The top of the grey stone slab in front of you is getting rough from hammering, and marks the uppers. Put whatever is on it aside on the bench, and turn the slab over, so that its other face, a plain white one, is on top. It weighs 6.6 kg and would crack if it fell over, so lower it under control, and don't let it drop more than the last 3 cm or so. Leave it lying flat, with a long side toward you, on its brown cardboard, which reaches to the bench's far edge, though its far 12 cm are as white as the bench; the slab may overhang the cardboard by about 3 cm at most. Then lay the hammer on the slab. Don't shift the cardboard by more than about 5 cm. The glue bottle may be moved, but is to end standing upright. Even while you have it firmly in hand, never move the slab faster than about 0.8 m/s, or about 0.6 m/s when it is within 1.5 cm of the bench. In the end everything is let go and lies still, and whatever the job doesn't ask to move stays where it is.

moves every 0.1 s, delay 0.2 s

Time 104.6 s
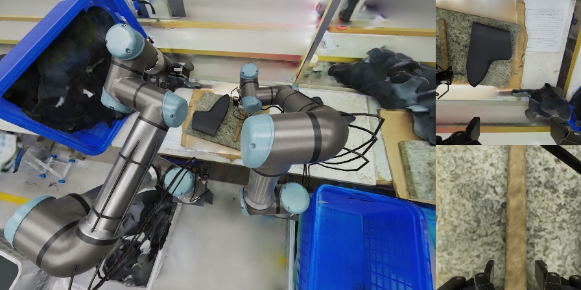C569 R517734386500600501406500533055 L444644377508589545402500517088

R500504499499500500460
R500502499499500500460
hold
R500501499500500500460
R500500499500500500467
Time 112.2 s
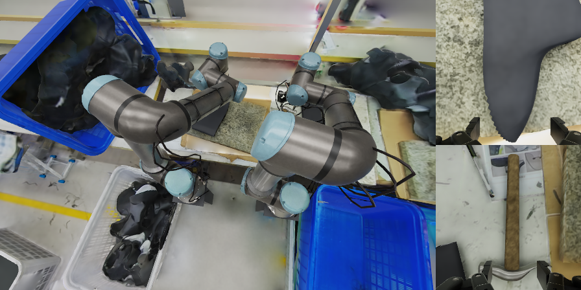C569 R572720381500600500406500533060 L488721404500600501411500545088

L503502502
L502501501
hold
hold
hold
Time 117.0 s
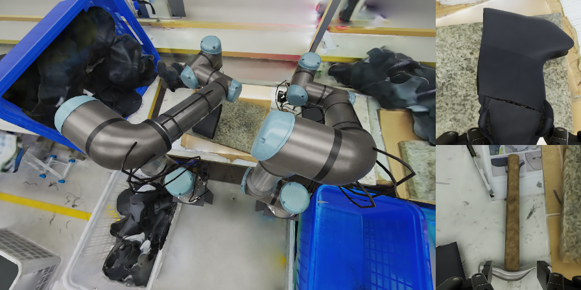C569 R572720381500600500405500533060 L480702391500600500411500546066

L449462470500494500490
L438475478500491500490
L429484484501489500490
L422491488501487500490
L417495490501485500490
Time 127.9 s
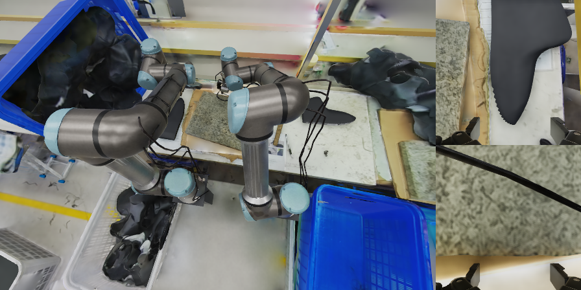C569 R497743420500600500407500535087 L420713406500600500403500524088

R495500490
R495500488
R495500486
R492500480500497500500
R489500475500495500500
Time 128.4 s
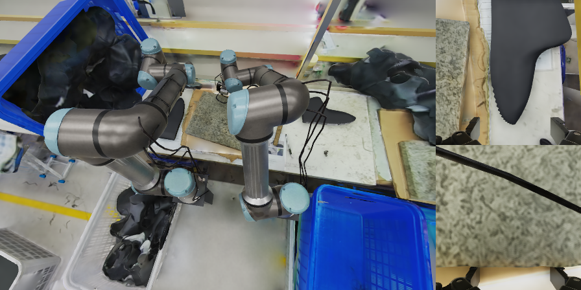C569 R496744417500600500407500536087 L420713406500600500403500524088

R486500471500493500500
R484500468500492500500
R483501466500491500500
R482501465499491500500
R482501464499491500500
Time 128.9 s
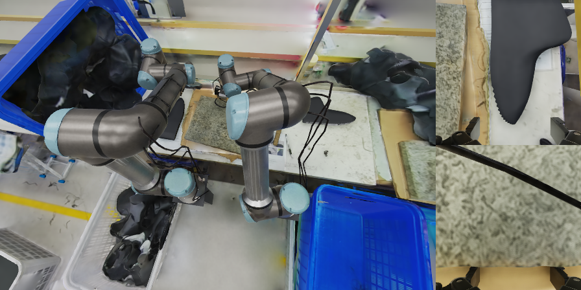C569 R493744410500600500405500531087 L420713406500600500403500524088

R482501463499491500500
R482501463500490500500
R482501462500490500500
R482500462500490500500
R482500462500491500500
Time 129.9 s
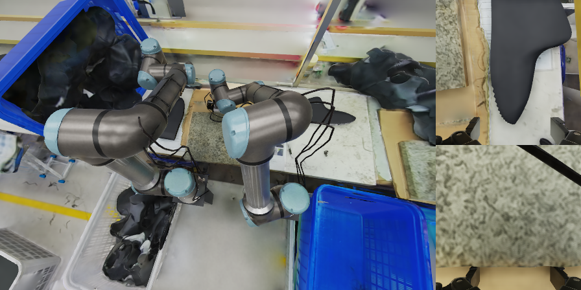C569 R483744389500600500401500514087 L420713406500600500403500524088

R496501483
R497501489
R498500493
R499500495
R499500497
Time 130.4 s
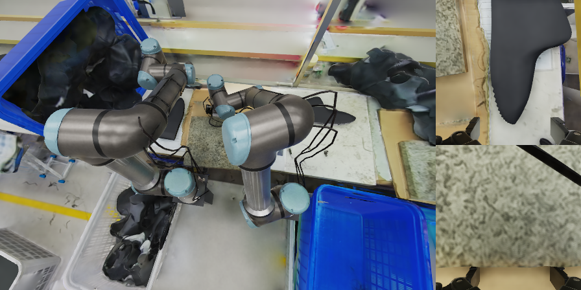C569 R482744384500600500401500512087 L420713406500600500403500524088

R499500498
R499500498
R499501498
R499501498
R499501498
R499501499
R499501499
R499500499
R499500498
R499501498
R499494499 L501500492500499497479
R499488500 L501500483500498495479
R499471500500497499495 L503499461500495488479
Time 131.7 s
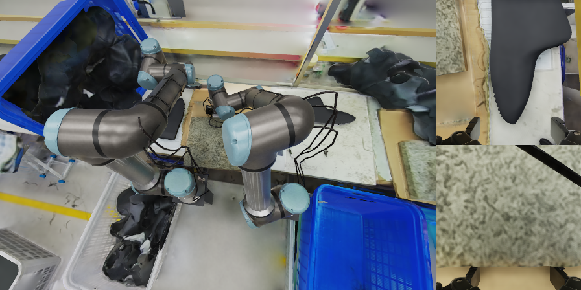C569 R482744383500600501401500512087 L420713406500600500403500524088

R499455501500495499495 L504499442500493482490
R501447492502483497495 L506499423500490476490
R503444483504472495490 L507499411500489472500
R505450469506459493500 L508499404500488470500
R506458459507450491500 L509498401500487469500
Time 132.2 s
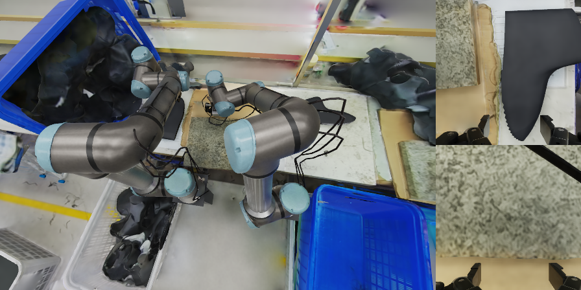C569 R482735382501600500400501507084 L420713394514599500403513519067

R507465451508443490500 L509498399500487468500
R507469447509440489504 L509498398500487468500
R507471446509438489505 L509498398501487468500
R507472445509437489505 L509498399501486468500
R507473445509437489505 L510498399501486468500
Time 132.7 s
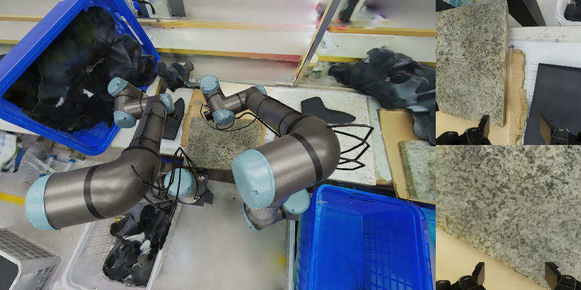C569 R483722370507599510410511457077 L421712364544590502410544506067

R507473444509437489500 L510497399501486467500
R506479438512441488500 L511503403501487469500
R504484431515444488500 L513508407501487470500
R501499420522457488500 L515519426501489476500
R498511411527469489500 L518529443501492481500
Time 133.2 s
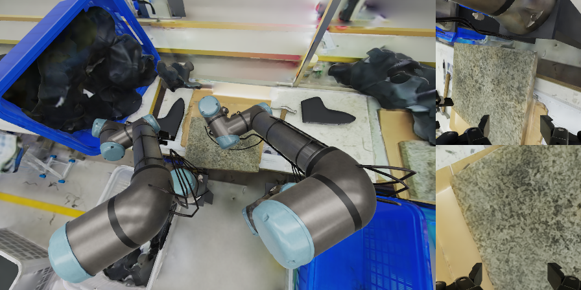C569 R485714353508597524456525414082 L422712333570571509429571495067

R495523404532481491500 L519538464501494488500
R494530401535490494500 L519544478500497492500
R494535409533495496500 L518546488500498496500
R495538418530497498500 L517547493
R497540440522498499500 L514540496
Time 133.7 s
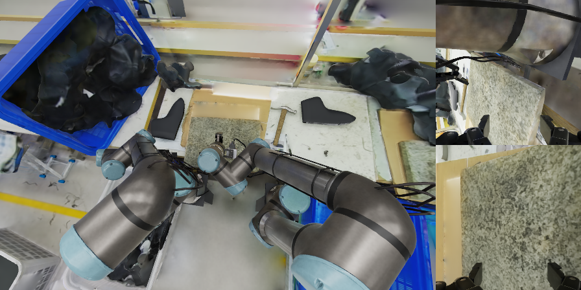C569 R483718327508585552489552416082 L427721317581557515444582490067

R498542459515499500500 L512532497
R499536476509499500500 L508522498
R500531488505500500500 L505513499
R500521494 L503507499
R500513497 L502504500
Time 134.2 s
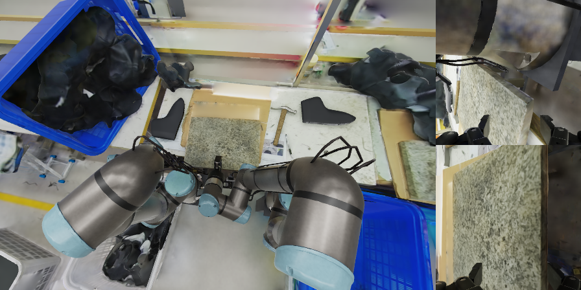C569 R481730309509572569491570429082 L430732315581556516445583489067

R500507499 L501502500
R500503499
hold
hold
hold
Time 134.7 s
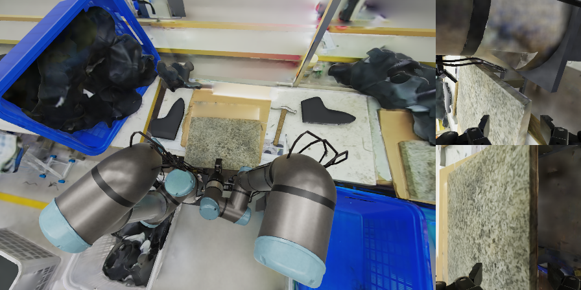C569 R481734308509571570491571430082 L431733315581556516445583489067

hold
R499503503 L503501500
R500505506 L506503501
R501512513 L513508503
R502518519 L519512504
R503523523 L525517505
R503526526 L530519506
R503523524 L528517506
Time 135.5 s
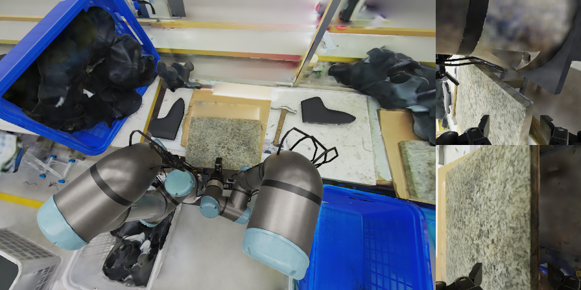C569 R481737311509571570491571430082 L434735316582556516445583489067

R503519520 L526514505
R502513514 L518508504
R501508509 L512502502
R501504505500500500460 L507500501
R500502502500500500460 L503499501
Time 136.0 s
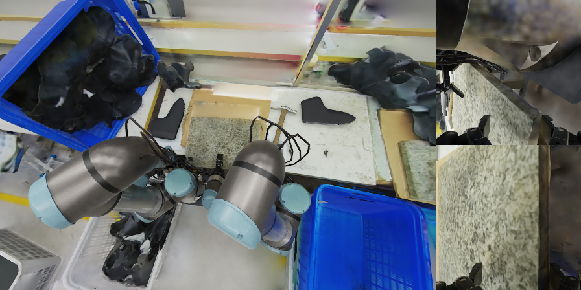C569 R482743317509571570491571430082 L441740317582556516445583489067

R500501501500500500460
hold
R500500500500500500460
R500499501500500500460
R500499501500500500460
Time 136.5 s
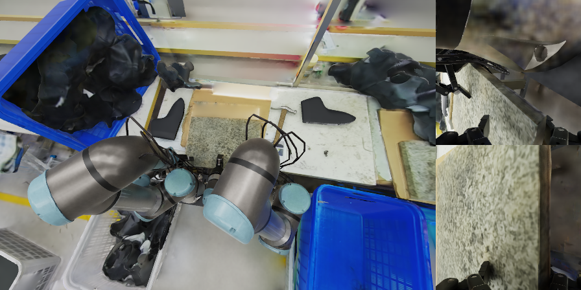C569 R482744318509571570491571430066 L443740317582556516445583489067

R500499500500500500460
hold
hold
hold
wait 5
L500499500
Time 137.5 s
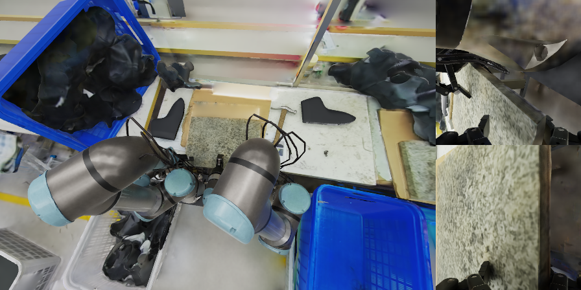C569 R482744318509571570492571430066 L443740318582556516445583489067

hold
R500498500499500501490 L500497500499500500500
R500497500 L500496500
R500495500497500501490 L501495500497500500500
R499494500497500501490 L501494500497500500500
R499493501497500500490 L501493500497500500500
R499492501497500500490 L500493500497500500500
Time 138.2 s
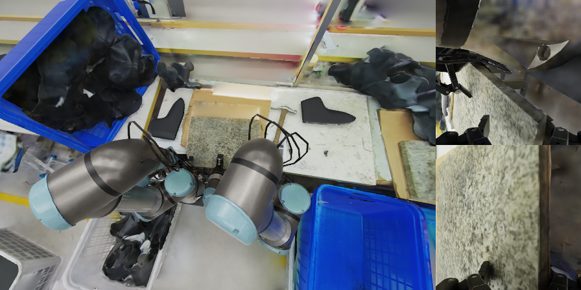C569 R482743318509572569491570429066 L443739318581556515445583488067

R499492501497500501490 L500492500497500500500
R499492501497500501490 L500492501496500501500
R499491501497500501490 L500492501496500501500
R499491501496500501490 L500492501496500501500
R499491501496500501490 L500492501496500500500
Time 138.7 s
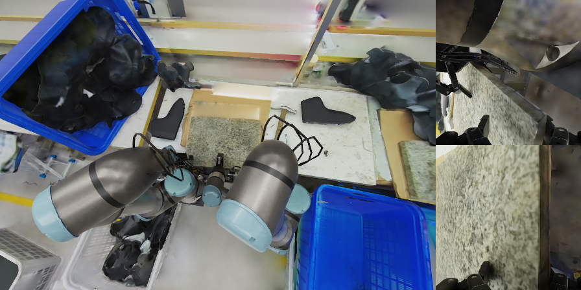C569 R483741318509574567491567427066 L443737318581557513445582486067

R499490501496500501490 L500491501496500500500
R499490502496500501490 L500491502496500500500
R499490502496500501490 L500491502496500500500
R499490502496500501490 L500491502496500501500
R499490502496500501490 L500491502496500501500
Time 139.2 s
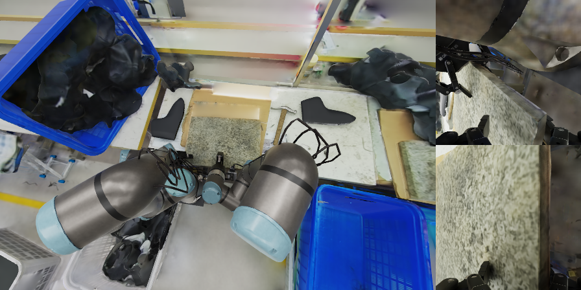C569 R483739318508577563491564424066 L443734318581558511445581482067

R499489502496500501490 L500490502496500501500
R499489502496500501490 L500490502496500500500
R499489502496500501490 L500490502495500500500
R499488502496500501490 L500489502495500500500
R499488503496500501490 L500489503495500500500
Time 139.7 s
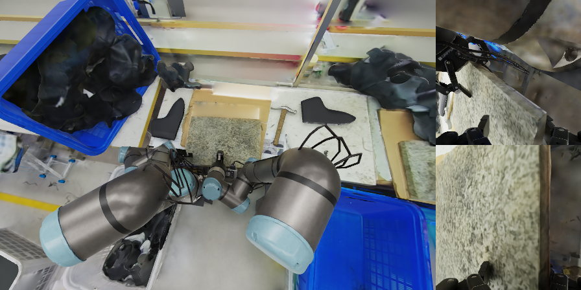C569 R483736318508580560491560421067 L443731319581559509444580479067

R499488503496500501490 L501489503495500501500
R498488503496500501490 L501489503495500501500
R498487503496500501490 L501489504495500501500
R498487503496500501490 L500489504495500500500
R498487504495500501490 L500488504495500500500
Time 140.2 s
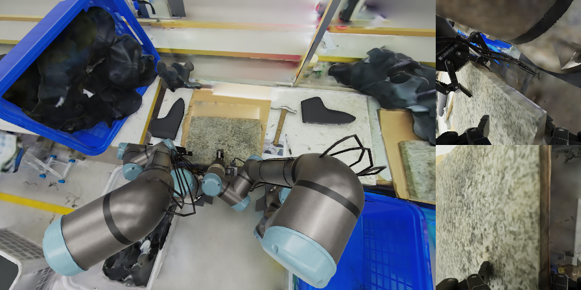C569 R483734318507583556490556418067 L443728319580559505443579475067

R498487504495500501490 L500488505495500500500
R498486504495500501490 L500488505495500500500
R498486504495500501490 L501488505495500501500
R498486504495500501490 L501488505495500501500
R498486504495500501490 L501488505495500501500
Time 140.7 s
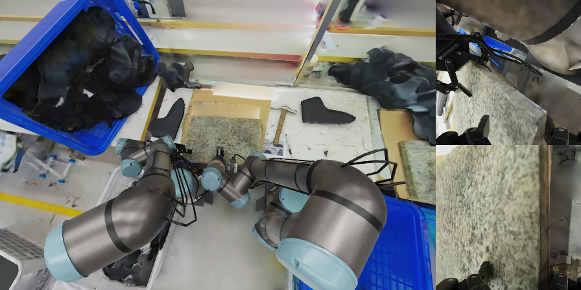C569 R483730319507585552490552415066 L443725320580560502443577471067

R498486504495500501490 L501488505495500501500
R498486505495500501490 L501487506495500500500
R498485505495500502490 L501487506494500500500
R498485505494500502490 L501487507494500500500
R498485505494500502490 L501487507494500500500
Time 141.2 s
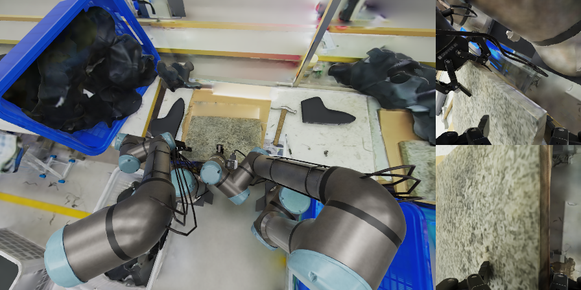C569 R483727320507588547490547412066 L443721322579561499442575467067

R498484505494500501490 L500487507494500500500
R498484506494500501490 L500487507494500501500
R498484506494500501490 L500487508494500501500
R498484506494500501490 L501487508494500501500
R498484506494500502490 L501487508494500501500
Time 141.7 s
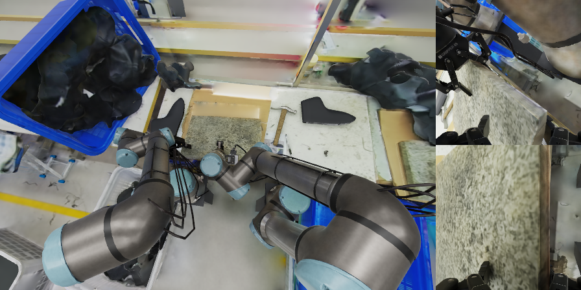C569 R483723321506591541489541409066 L443717324579561495442572462067

R498484507494500502490 L501487508493500501500
R498484507494500502490 L501486509493500500500
R499483508494500501490 L501486509493500500500
R499483508494499501490 L501486510493500500500
R499483508493499501490 L501486510493500500500
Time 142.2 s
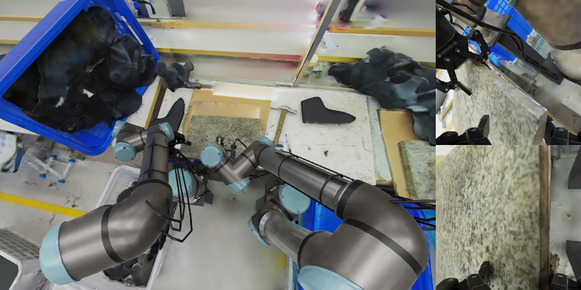C569 R483719322505594534488535407066 L444713326578562491441569457067

R499483508493499501490 L501486510493500501500
R499483509493500501490 L501486510493500501500
R499483509493500501490 L501486511493500501500
R499483510493500502490 L501486511492500501500
R499483510493500502490 L501486511492500501500
